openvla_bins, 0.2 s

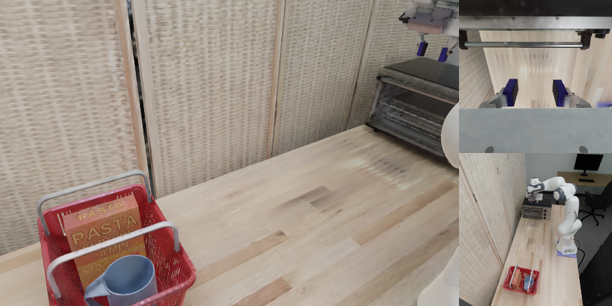R 529 -258 911, -10 88 46, 55 43 -72, 49. Camera 560, 1 -86 -51

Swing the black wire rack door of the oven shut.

128 128 127 128 128 128 158
